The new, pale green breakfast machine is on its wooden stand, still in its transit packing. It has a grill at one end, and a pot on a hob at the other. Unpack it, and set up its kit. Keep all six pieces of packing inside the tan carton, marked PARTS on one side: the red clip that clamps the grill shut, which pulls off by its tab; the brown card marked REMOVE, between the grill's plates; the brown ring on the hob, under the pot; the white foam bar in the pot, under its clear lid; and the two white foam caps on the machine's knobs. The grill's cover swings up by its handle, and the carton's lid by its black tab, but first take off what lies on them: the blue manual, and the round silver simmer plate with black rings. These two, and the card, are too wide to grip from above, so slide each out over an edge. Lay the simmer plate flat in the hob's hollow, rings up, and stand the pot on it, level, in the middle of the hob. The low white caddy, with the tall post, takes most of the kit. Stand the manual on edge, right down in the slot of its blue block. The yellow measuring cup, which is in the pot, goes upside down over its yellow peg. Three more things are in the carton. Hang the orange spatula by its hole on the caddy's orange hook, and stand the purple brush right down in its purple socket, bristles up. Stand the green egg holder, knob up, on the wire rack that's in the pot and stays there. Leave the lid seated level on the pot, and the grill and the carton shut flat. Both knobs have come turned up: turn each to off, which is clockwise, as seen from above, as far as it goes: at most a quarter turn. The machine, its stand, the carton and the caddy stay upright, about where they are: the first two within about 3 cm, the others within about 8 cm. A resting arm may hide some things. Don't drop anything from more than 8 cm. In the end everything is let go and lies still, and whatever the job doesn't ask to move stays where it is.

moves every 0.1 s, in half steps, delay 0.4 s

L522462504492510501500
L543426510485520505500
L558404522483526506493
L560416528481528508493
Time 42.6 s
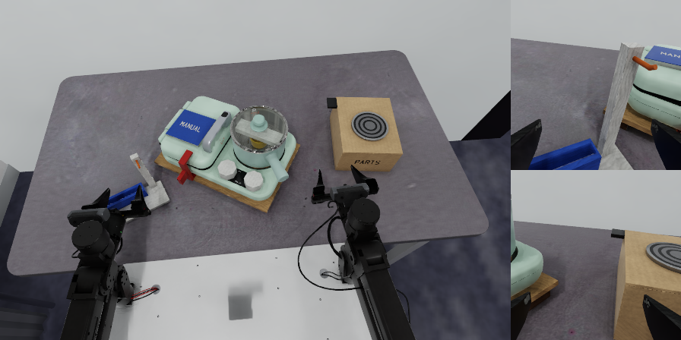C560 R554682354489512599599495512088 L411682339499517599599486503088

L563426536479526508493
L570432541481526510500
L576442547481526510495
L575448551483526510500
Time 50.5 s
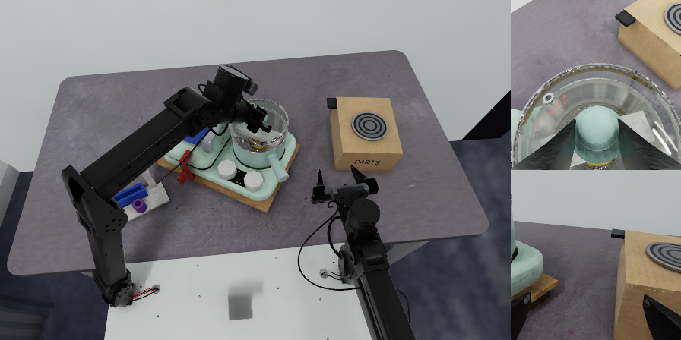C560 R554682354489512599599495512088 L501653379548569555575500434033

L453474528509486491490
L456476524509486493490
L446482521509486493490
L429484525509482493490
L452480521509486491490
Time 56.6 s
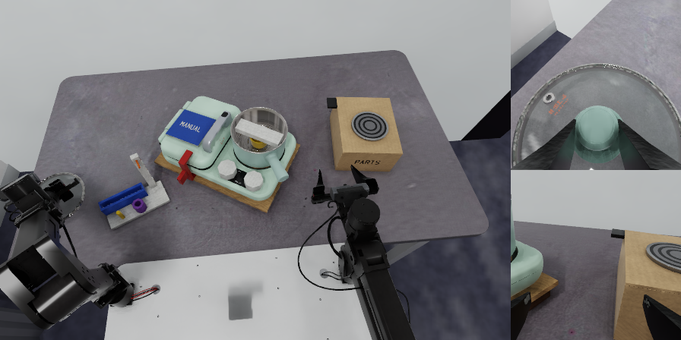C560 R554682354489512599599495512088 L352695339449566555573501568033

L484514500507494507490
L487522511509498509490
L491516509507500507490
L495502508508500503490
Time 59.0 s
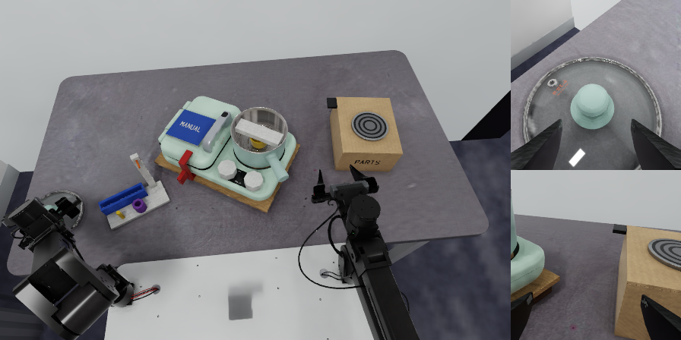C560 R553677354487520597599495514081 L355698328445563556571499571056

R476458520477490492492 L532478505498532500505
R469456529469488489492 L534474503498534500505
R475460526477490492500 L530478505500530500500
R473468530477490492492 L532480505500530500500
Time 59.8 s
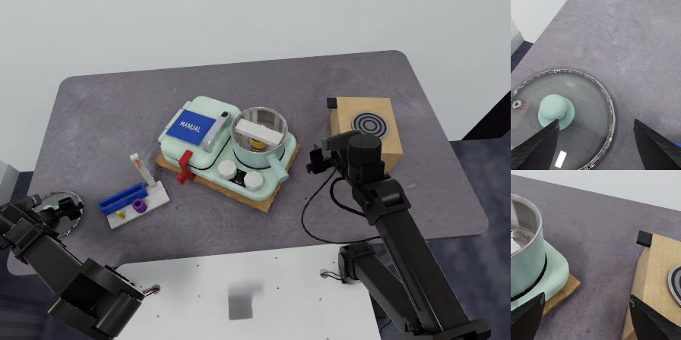C560 R544660363480552583595491529063 L365689330469563571591498541060

R464486539477488492500 L534478503500530500500
R465498535474490494492 L534480503500530500506
R456502544473488491492 L536476503500534500506
R460506538477488492500 L532478503502530500500
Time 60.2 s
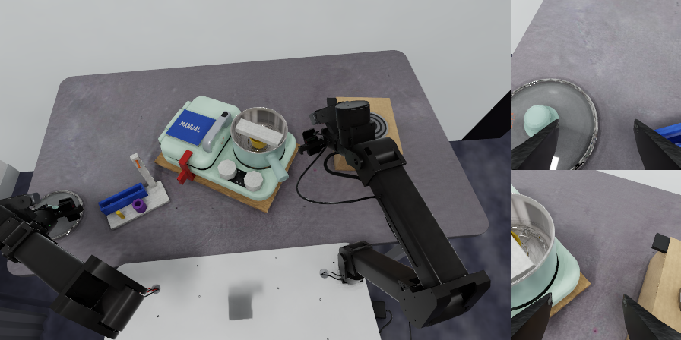C560 R537655372477567571592492538053 L369684330483563576597499523060

R463514535475488492492 L534478501500532498500
R456518540473488491492 L536474501500534498500
R459522534474488494500 L534476503502530498500
R463530525476488494492 L534480501502528498500
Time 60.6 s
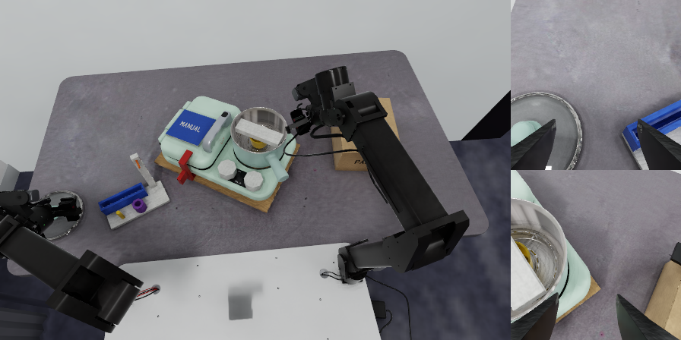C560 R529655380477579557589493545045 L374679331496563578600500505066

R466526521478490494492 L530482501502526498500
R468528519480490494500 L530482503502524498500
R475526514482492494500 L526486502502520498500
R481518510488494497500 L522488502502516498500
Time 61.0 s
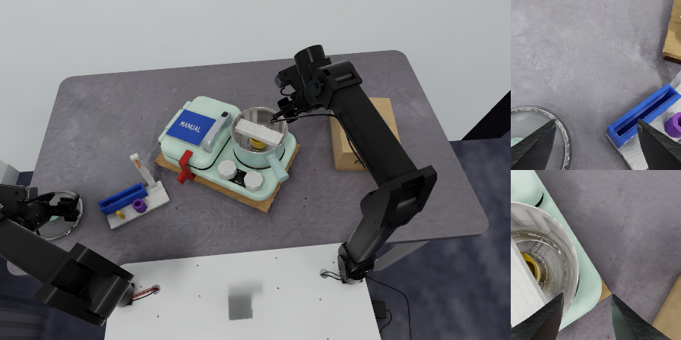C560 R522659387478587543586496551034 L379675331510563577599500488066

R487512505492496497500 L522486500502516498506
R494506501 L522486500502516498506
R496502500 L522486502502516496500
L522486502502516496500
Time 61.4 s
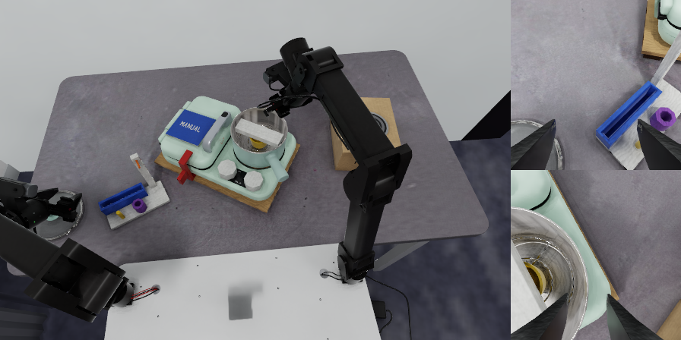C560 R517663391480592533583498556030 L382672331518563576597500476066

R496502502 L522486502502516496500
R498502502 L522486502502516496500
R498502502 L518490502502512496500
R498504502 L514494499502508496500
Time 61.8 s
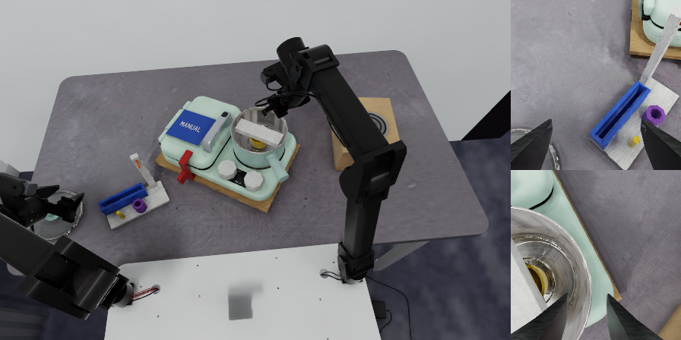C560 R517664391480593532583498556030 L384670331524563574595500468071

R498504502 L512496499
R498502502 L510496501
R498502502 L508496501
R498502502 L508496501
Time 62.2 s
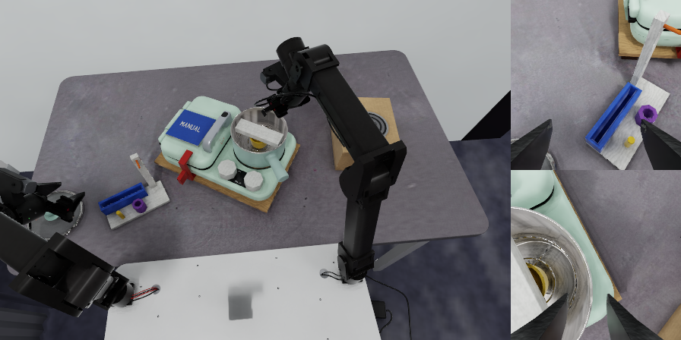C560 R517664391480593532583498556030 L386668331529563572592501462071

R498502502 L508496501
R498504502 L508496503
R498502504 L508496503
R498502504 L506498501
R498504502 L504498500
R498504502 L504498500
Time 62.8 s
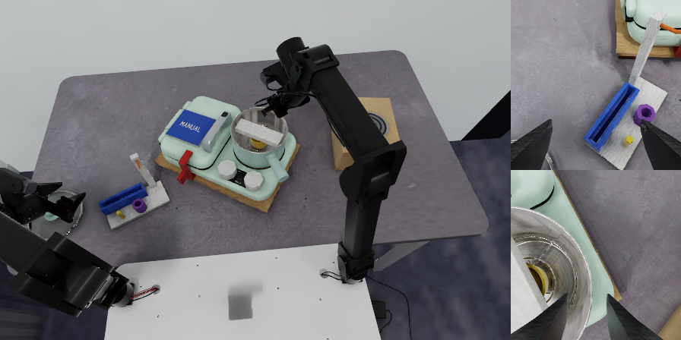C560 R517664390480593532583498556030 L386668331530563572592501461071

R498504502 L504498500
R498504502 L504498500
R498504502 L504498500
R498504502 L504498500
R498502502
R498502502
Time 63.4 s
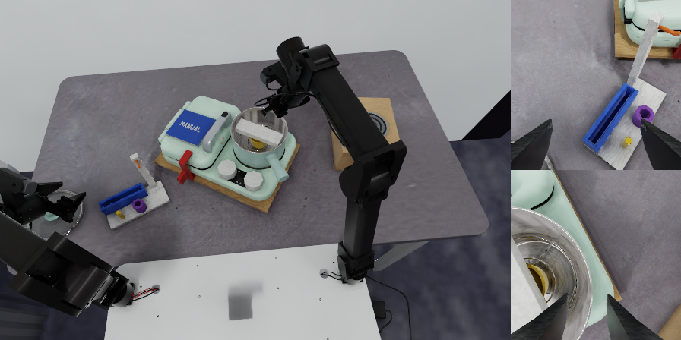C560 R517664391480593532583498556030 L386668331530562572592500461071

R498502502
R500532502
R502562504
R501562506
R499542508
R495532508506502505500
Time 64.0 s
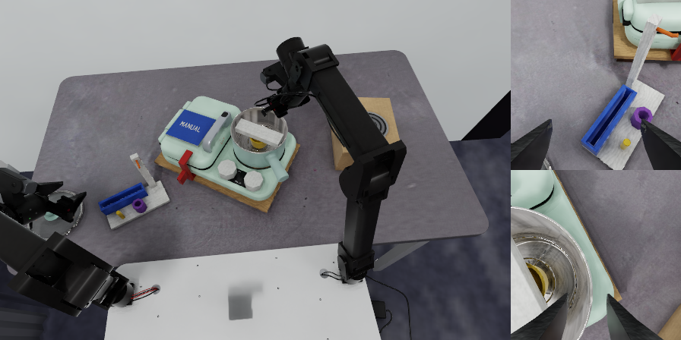C560 R517668390481593530583499556030 L387668331531562572592500461071

R495518506504502504470
R495502506504500502470
R498494504502500502484
R500496502
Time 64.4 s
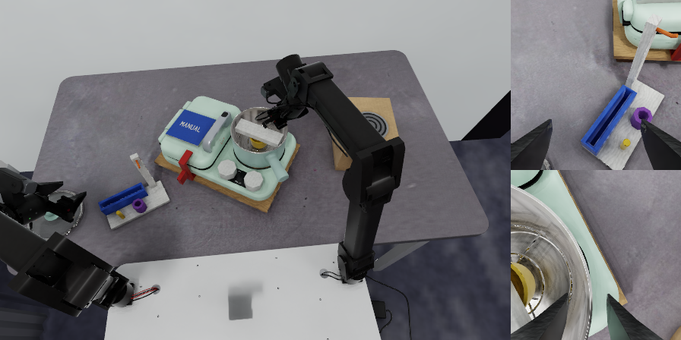C560 R517677390481593531583498556030 L387668331531562572592500461071

R500496502
R500496502
R500474500500500504496
R500450500497500508496
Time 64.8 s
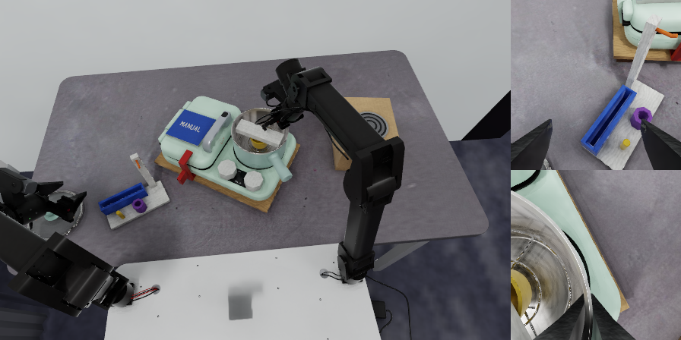C560 R517678391480593531583499556004 L387668331531562572592500461071

R500432500497500508497
R490420499499500510497
R484444496499498510497
R485474493499498510497
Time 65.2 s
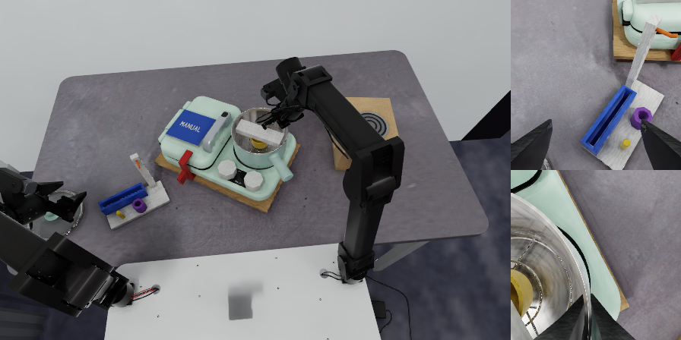C560 R519674391482594530583499556004 L387668331531562572592500461071

R484492494497498510497
R484492498499498510497
R484488498501498510497
R482486500503498510497
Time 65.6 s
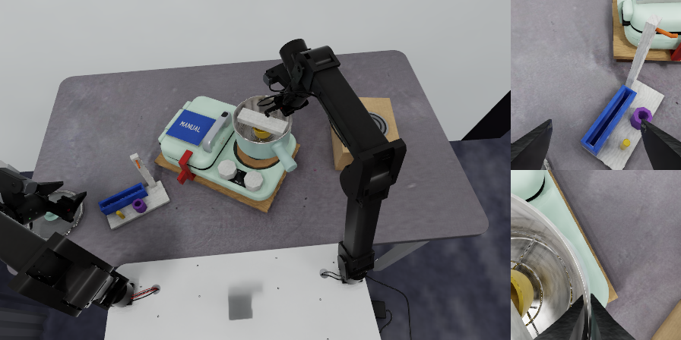C560 R519666391482594530583499556004 L387668331531562572592500461071

R482486500503498510497
R484486500503498510497
R484486500503498510497
R484484500503498510497
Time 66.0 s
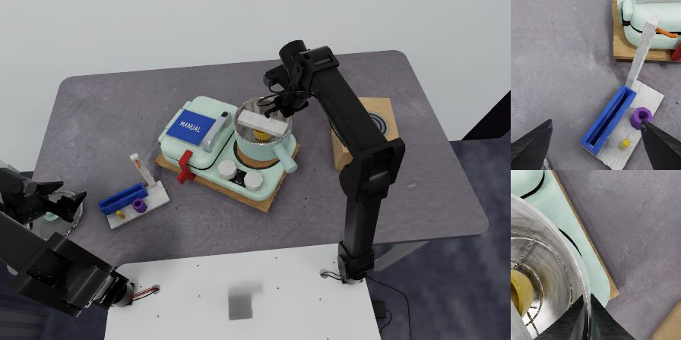C560 R519667391482594529583499556004 L387668331531562572592500461071

R484484500503498510497
R484484500503498510497
R484484500503498510497
R509460485509500511497
R533434467515504511497
R548430460515504509497
R548442462515504507497
R535464469509502507497
R542472478508502505497
R554474483510504505497
R552480485508504503497
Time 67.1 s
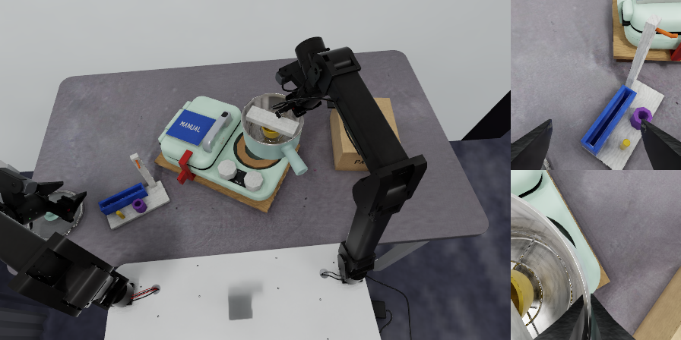C560 R528657384481591537585496553004 L387668331531562572592500461071

R553486491506502503497
R557492495504502502497
R555496497504502502497
R555498497504502500497
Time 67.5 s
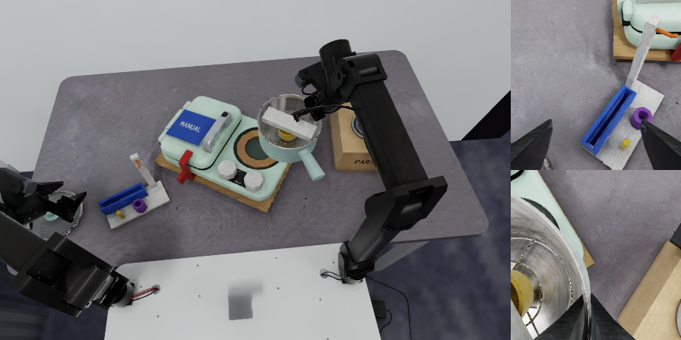C560 R539654380483590541587494549004 L387668331531562572592500461071

R556500499502502502497
R552500501
R553502497502500502497
R555506493502500504497
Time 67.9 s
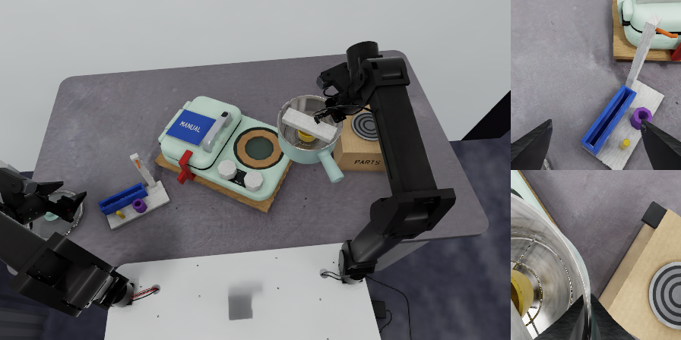C560 R552655379487590541588492546004 L387668331531562572592500461071

R549504493502500502497
R551502491502502502497
R553504487502502504497
R552504485
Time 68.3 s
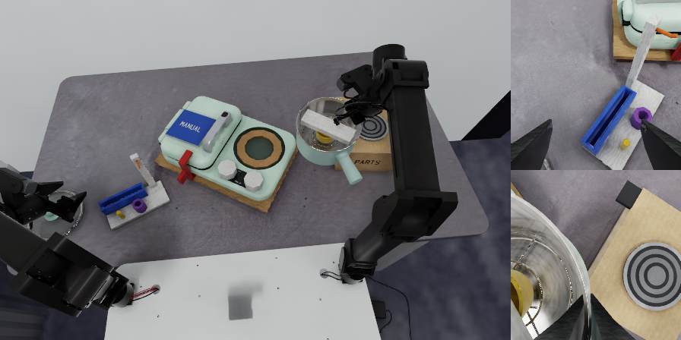C560 R565657378490591541590491543004 L387668331531562572592500461071

R550504481502500502497
R548504479502500504497
R544504478502502504497
R547504474
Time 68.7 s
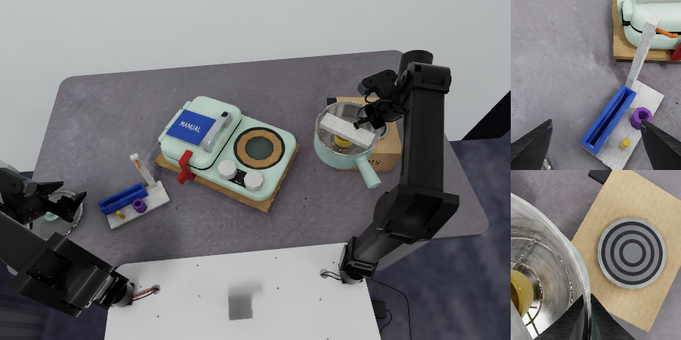C560 R578659376493591540591489540004 L387668331531562572592500461071

R547506470503502506497
R543504472
R541504470504502504497
R541504466503502506497
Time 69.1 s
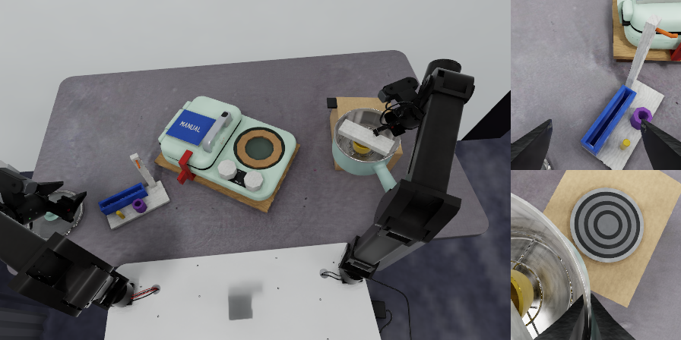C560 R589661371495592539592489538004 L387668331531562572592500461071

R537504467504502504497
R538504463504502504497
R538504459505502507497
R534502463506502505497
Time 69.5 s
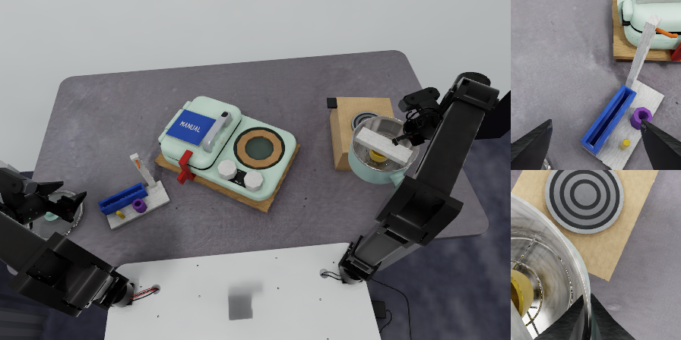C560 R601663365497592539593489534004 L387668331531562572592500461071

R532508461504502504497
R532510457505504507497
R530508459505504507497
R532516463505504507497
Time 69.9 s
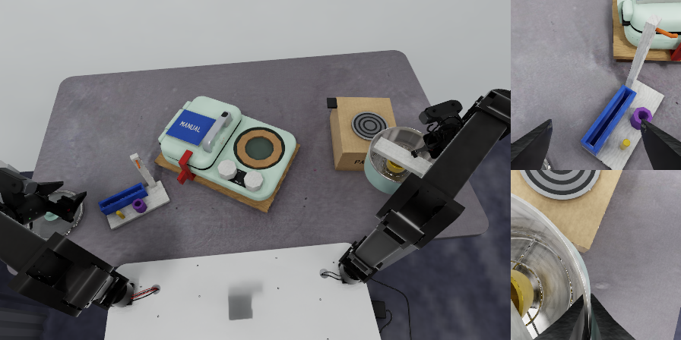C560 R611665357499592540595488530004 L387668331531562572592500461071

R535524467505504511497
R533522471503504508497
R534530483503504508497
R535540491501504512497
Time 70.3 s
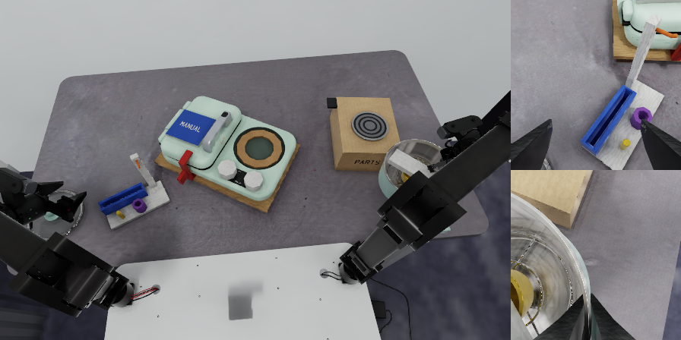C560 R619667348501592540596488526004 L387668331531562572592500461071

R531542495501504514497
R528544501501504512497
R527550507499506514497
R523548508499504514497
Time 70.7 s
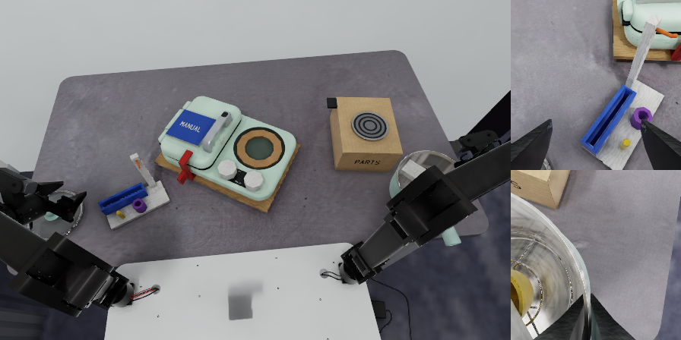C560 R628674343499592539597492523004 L387668331531562572592500461071

R516552506499506512497
R512558503499506510497
R508556503499506510497
R500552500499504508497
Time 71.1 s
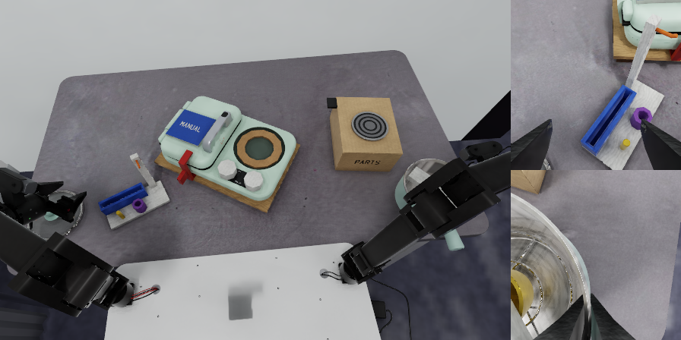C560 R636685343495593536598497521004 L387668331531562572592500461071

R492548499501504506497
R490540501502504504497
R492528501502502500497
R492512501
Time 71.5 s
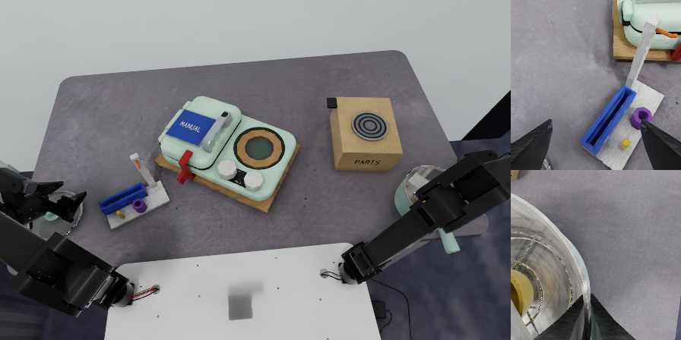C560 R639696344494593536598499519004 L387668331531562572592500461071

R496508502
R496504502502500500522
R496504502500500500522
R494504499500500502515
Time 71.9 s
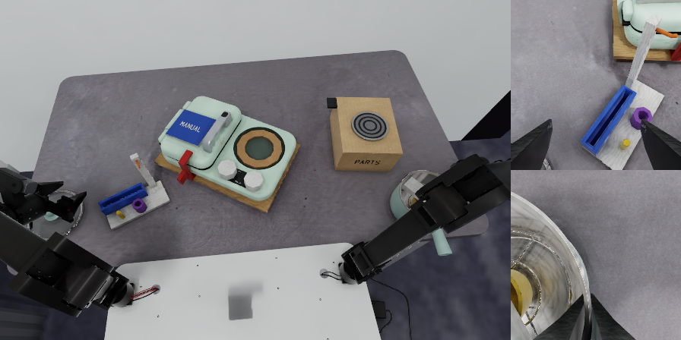C560 R638701343495593536598499518004 L387668331531562572592500461071

R492504497
R492478497
R492450497
R490434495
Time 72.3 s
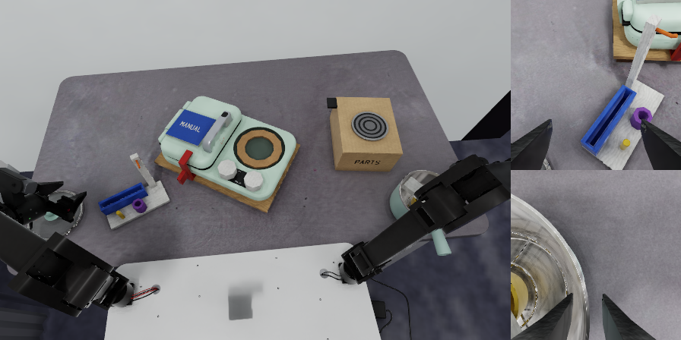C560 R638701344496593537598497518025 L387668331531562572592500461071

R487436493497502506500
R485466493497502508500
R487492493497500508500
R489506493497500508500
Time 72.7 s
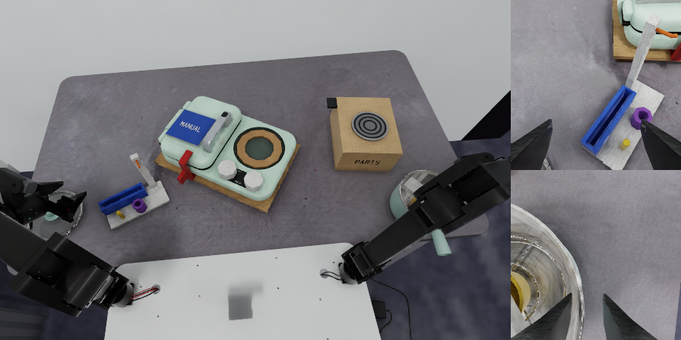C560 R639692345497592538598495518025 L387668331531562572592500461071

R492506495
R494506495
R494506497
R492506495
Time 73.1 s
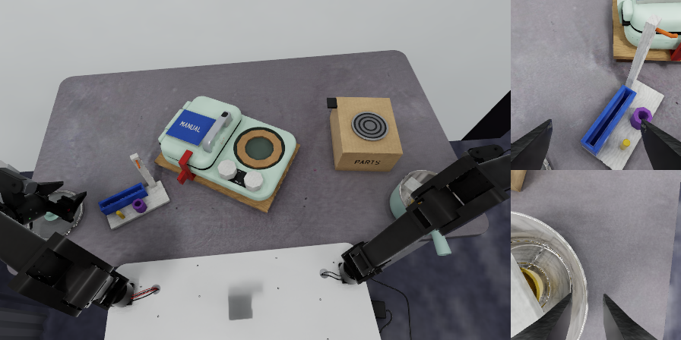C560 R638687344496593538598497518025 L387668331531562572592500461071

R492508495
R492508495
R492508495
R492508495
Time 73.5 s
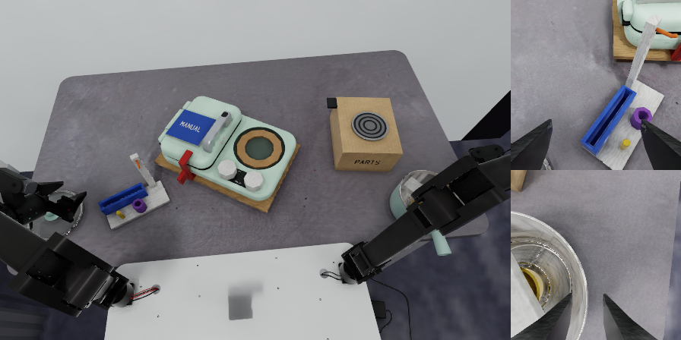C560 R638688344496593538598497518025 L387668331531562572592500461071

R492506497
R494506497
R496504498
R496502498
R496502498
R496502500
R496502500
R496502498
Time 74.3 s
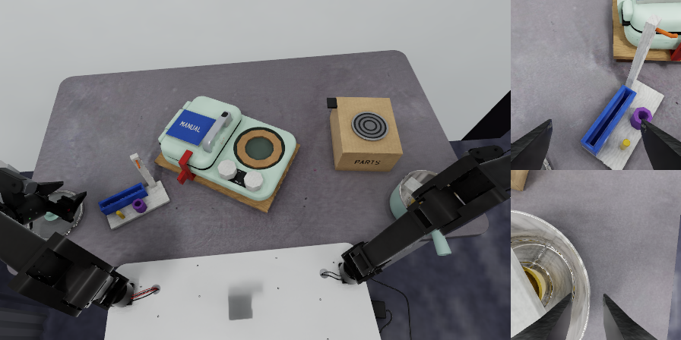C560 R638688344495593537598498518025 L387668331531562572592500461071

R496502498
R496502500
hold
R496502498
R496502498
R469500509498498500500
R440500518498496500500
R427496523496494500500
R454498514
R454498514496498500500
R442498517496496498500
R430496521496494498500
R455498512
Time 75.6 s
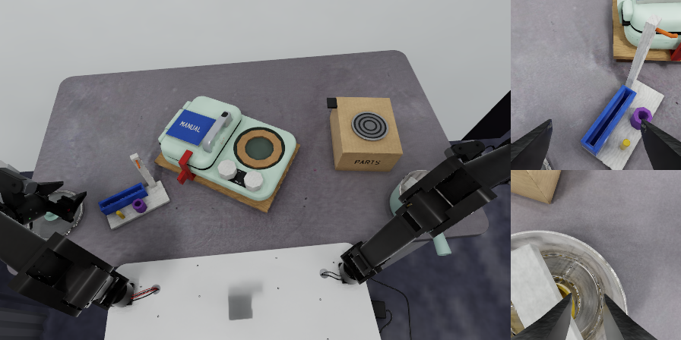C560 R625687348492593536597499523025 L387668331531562572592500461071

R457498512496500498500
R444498517494498497500
R432496522496496498500
R457498512
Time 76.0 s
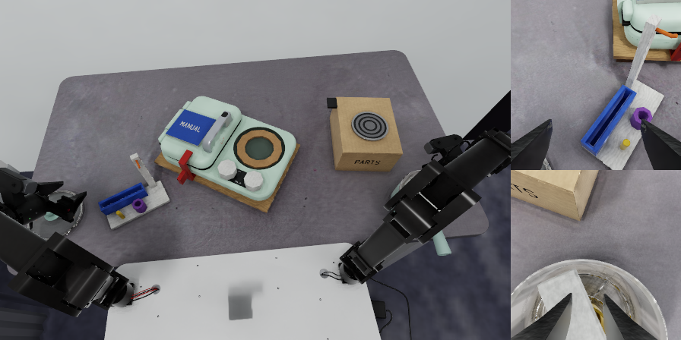C560 R615687351491593535596499527025 L387668331531562572592500461071

R456498514496500498505
R444498519496498498505
R432496522496496498500
R457498512
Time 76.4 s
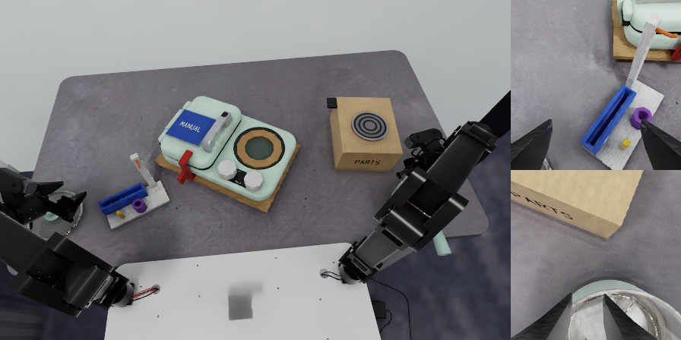C560 R604686355490594534595499530025 L387668331531562572592500461071

R457498512496500498500
R446496517496498496500
R434494522498496496500
R458498514
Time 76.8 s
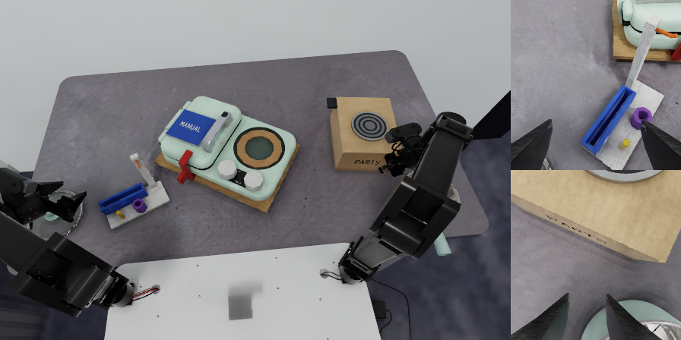C560 R592686359489594532594499534029 L387668331531562572592500461071

R458498514498500498500
R448496519496498496500
R433494524498496498500
R458496518
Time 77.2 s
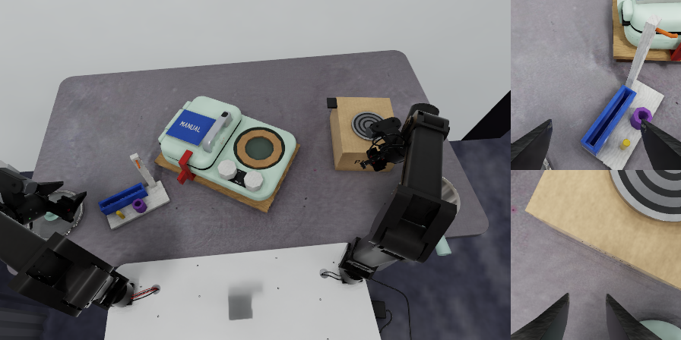C560 R581685362489595530593499538029 L387668331531562572592500461071

R460496518498502496500
R450494523499500494500
R435492526498496496500
R460494518
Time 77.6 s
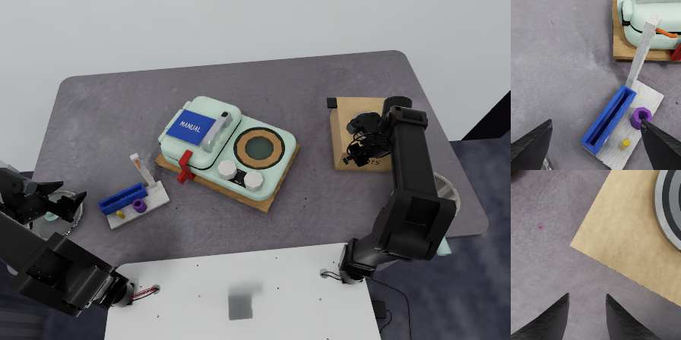C560 R570685365487595528591500542029 L387668331531562572592500461071

R460494518500500496505
R448494523500500496505
R433494526498498496500
R458494520
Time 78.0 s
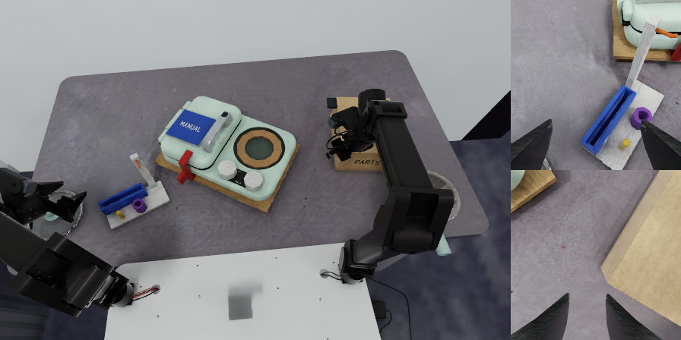C560 R559684369487596526589500545029 L387668331531562572592500461071

R460496518500500496500
R450494521500498496500
R433494526498496496500
R458496518
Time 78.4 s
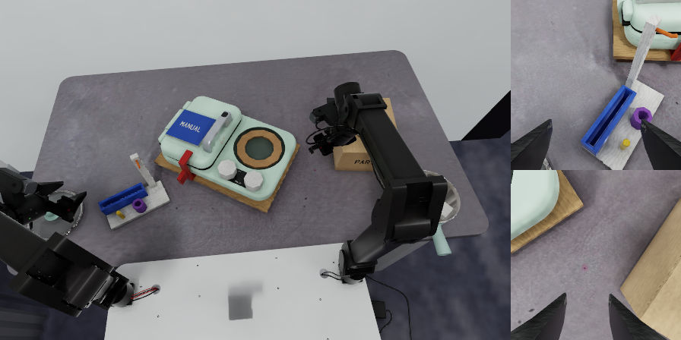C560 R547683373487596525588500548034 L387668331531562572592500461071

R460496518500500496500
R450494523500498496500
R437494524500496496500
R458496516
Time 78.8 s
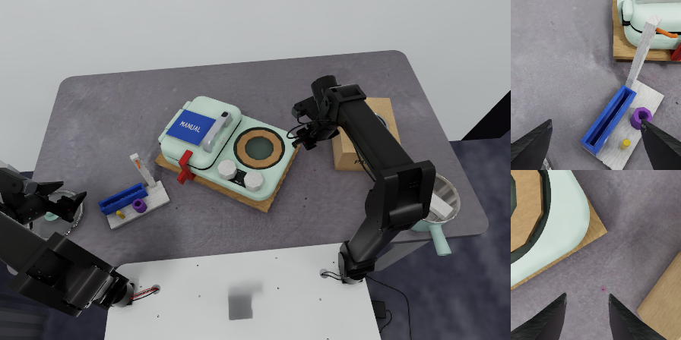C560 R535682377486596523586500552034 L387668331531562572592500461071

R466496515500500496500
R470496515500500496500
R470498515
R477498512500500496500
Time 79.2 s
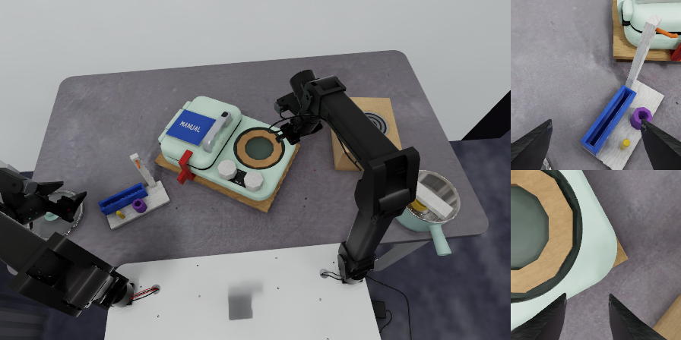C560 R525681380486596522584500555034 L387668331531562572592500461071

R483498510
R487498509
R491500509500500496500
R491500509
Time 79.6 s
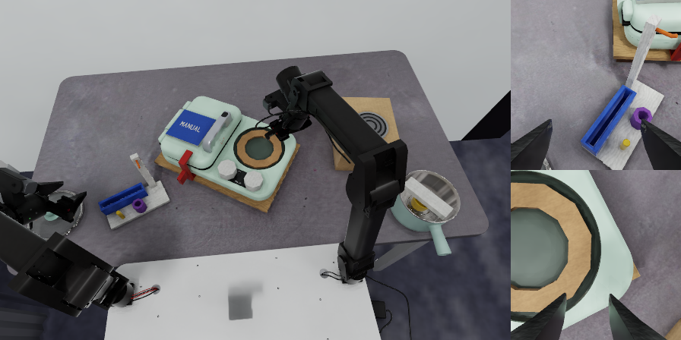C560 R519681382485597521583500556034 L387668331531562572592500461071

R491500507
R489498507
R493500507
R499500506
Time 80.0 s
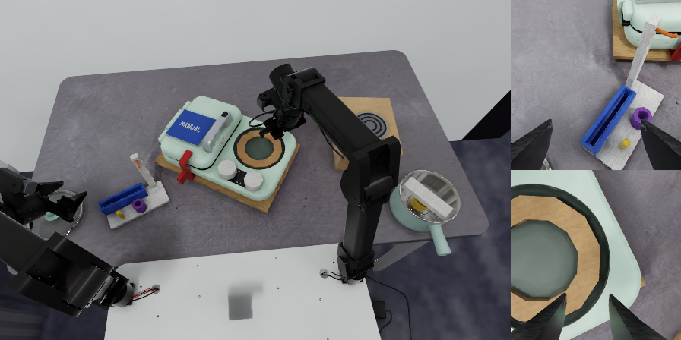C560 R516681384485597520582500557034 L387668331531562572592500461071

R504502504
R506500505
R506500505
R504500504
